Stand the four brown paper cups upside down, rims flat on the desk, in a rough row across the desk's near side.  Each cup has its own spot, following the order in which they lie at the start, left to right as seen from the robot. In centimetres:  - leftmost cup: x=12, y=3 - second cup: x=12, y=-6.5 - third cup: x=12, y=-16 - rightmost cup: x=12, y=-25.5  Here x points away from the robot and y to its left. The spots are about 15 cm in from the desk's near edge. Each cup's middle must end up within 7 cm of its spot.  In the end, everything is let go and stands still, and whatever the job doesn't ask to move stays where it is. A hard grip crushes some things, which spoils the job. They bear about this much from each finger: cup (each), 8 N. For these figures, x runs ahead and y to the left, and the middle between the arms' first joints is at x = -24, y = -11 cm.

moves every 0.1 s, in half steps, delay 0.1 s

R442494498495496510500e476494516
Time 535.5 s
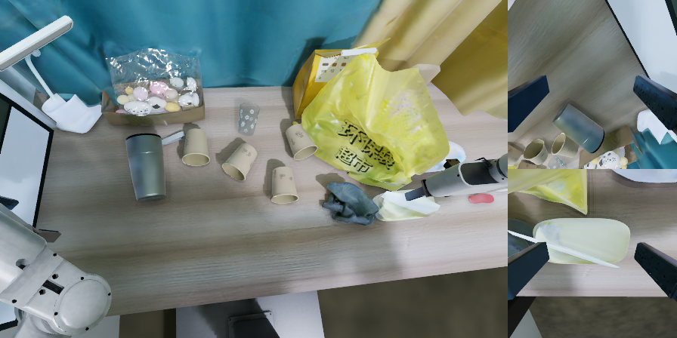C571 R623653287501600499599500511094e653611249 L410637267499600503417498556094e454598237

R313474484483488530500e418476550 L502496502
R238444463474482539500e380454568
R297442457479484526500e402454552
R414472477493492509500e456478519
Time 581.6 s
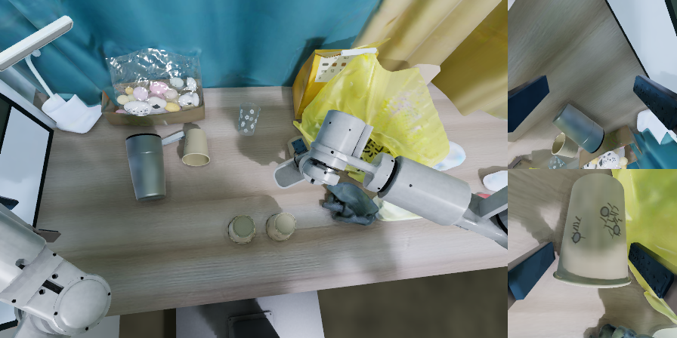C571 R551672316517590541587467537080e599583262 L410637267499600503417498556094e454598237

R494502515495502506500
R495502514495502506500
R495504512495502506500
R495502512495502506500
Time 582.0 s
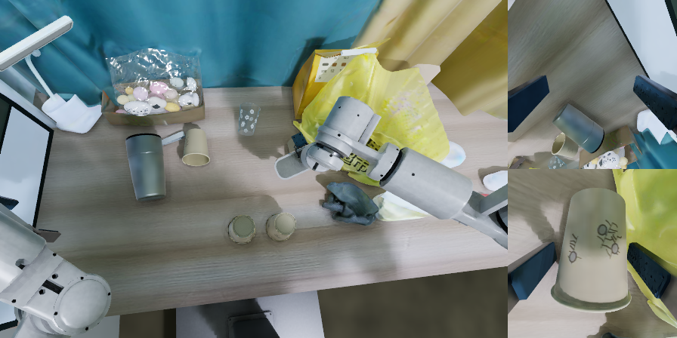C571 R550673320514592537588471537077e599583262 L410637267499600503417498556094e454598237

R495502512495502506500
R497502506498500504495e502510498
R500500500500500500495e504510498
R498500498500500500495
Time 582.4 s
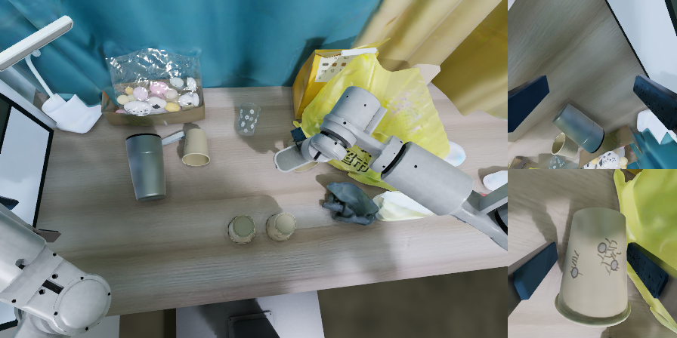C571 R548672322511593536589475538074e598583261 L410637267499600503417498556094e454598237

R500500500500500500495
R500500500500500500495
R500500500500500500495
R500500500500500500495
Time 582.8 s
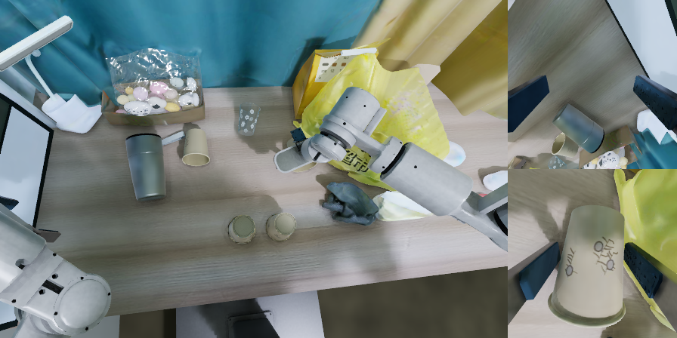C571 R549672322511593536589475538068e598584261 L410637267499600503417498556094e454598237

R500500500500500500495
R500500500500500500495
R500500500500500500495
hold
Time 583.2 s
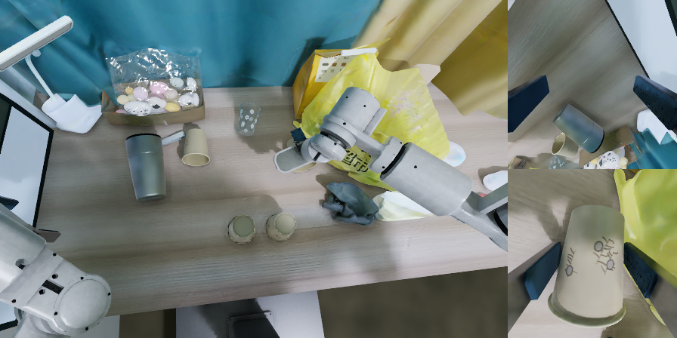C571 R549672322511593536589475538064e598584261 L410637267499600503417498556094e454598237

hold
R498496500500500500509
R496490500
R496482502
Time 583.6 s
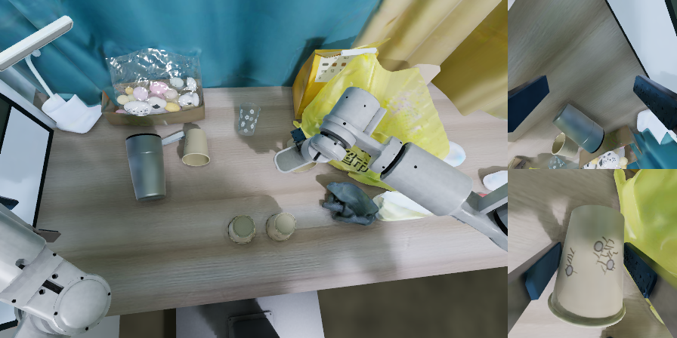C571 R549672321511593535589475537063e598583261 L410637267499600503417498556094e454598237

R494476501
R492476501
R496486500
hold
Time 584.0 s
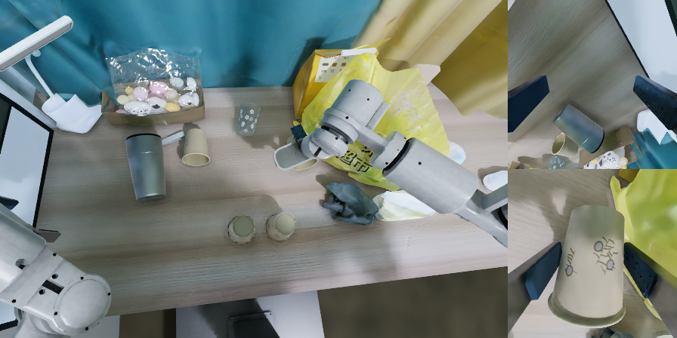C571 R548668322511593535589475537063e598582262 L410637267499600503417498556094e454598237

hold
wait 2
R501494492512498505500
R504488482521496510500
R510488483521496510500
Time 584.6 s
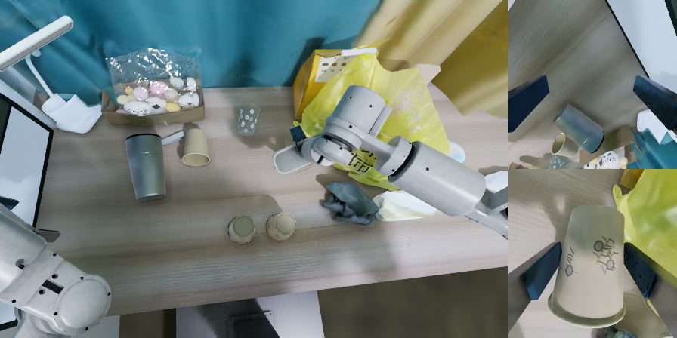C571 R546666320507591541590476537063e602582263 L410637267499600503417498556094e454598237

R508492481519498510500
R506494479517496508500
R506494477517496508500
R506494479515498508500
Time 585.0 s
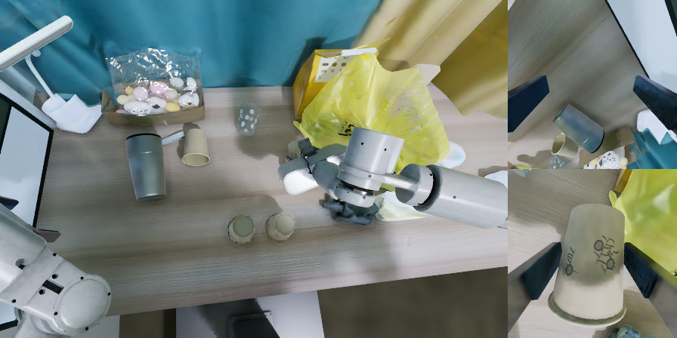C571 R547663315499583556591478535064e614584265 L410637267499600503417498556094e454598237

R506494479515498508500
R506494477517496508500
R506494477517496508500
R504494480515498508500
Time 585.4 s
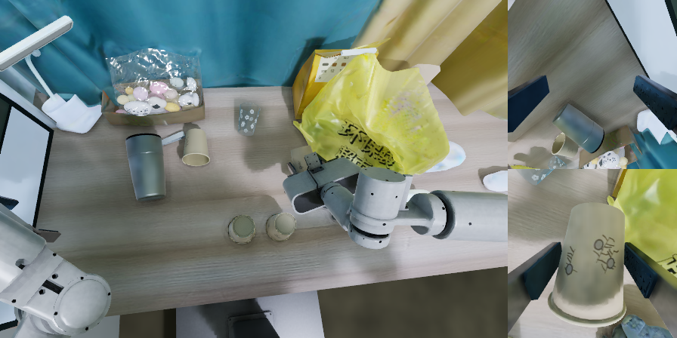C571 R548662310492575566592480534064e620586265 L410637267499600503417498556094e454598237

R504494478515498508500
R505494474517496508500
R505496474517496508500
R504496478515498508500
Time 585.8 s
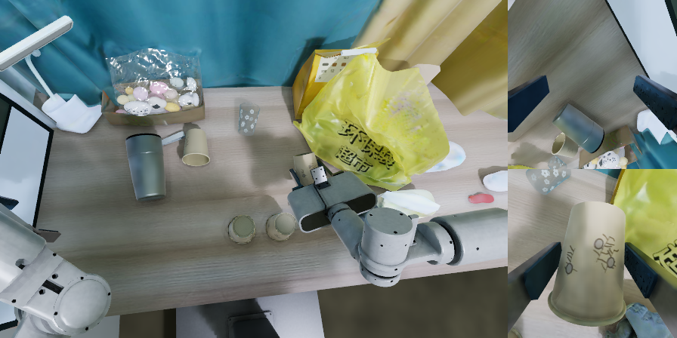C571 R549660305487567573593482533064e622589264 L410637267499600503417498556094e454598237

R504496478515498508500
R504496476517496508500
R505498474519496508500
R503498476515498508500e490512495
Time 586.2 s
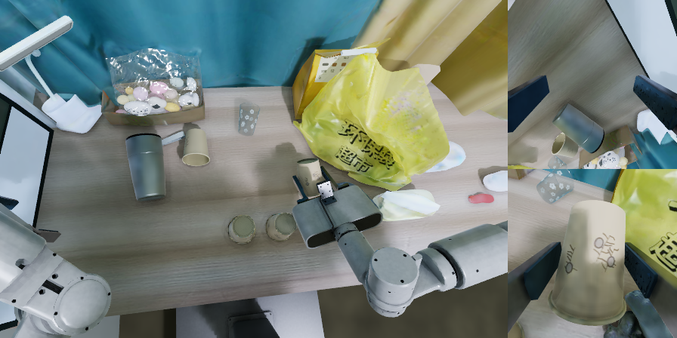C571 R551660301482556581593483532064e623594263 L410637267499600503417498556094e454598237

R503500476513498507500e486512495
R503500474517496508500
R503502472519496510500
R502500478515498508500
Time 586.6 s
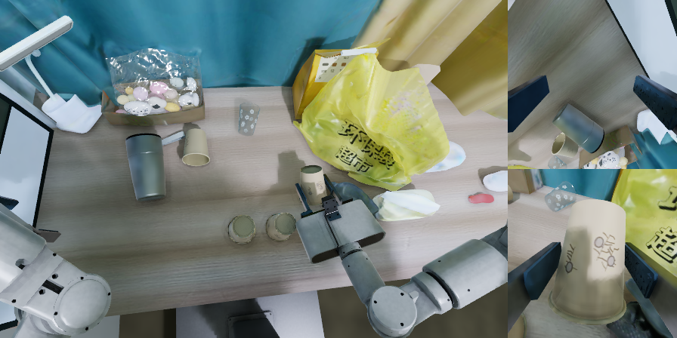C571 R552659295477542588594486531064e621600260 L410637267499600503417498556094e454598237

R503502476513498507500
R503502474517496510500e481526486
R505504472519496510500e480528484
R503502476515498508500
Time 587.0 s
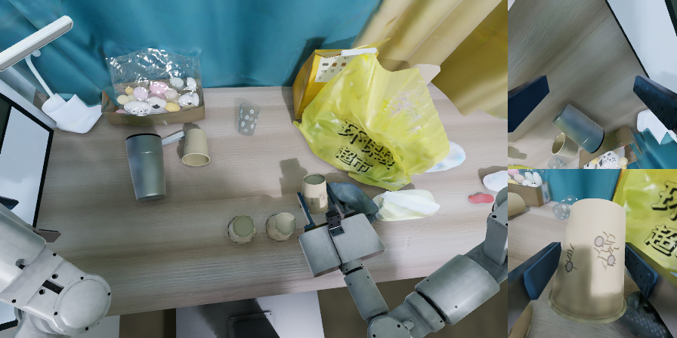C571 R553660290473531591594488532064e619606257 L410637267499600503417498556094e454598237

R503504476517498508500
R503504474523496512500
R501506476519496510500
R502514484510498505500
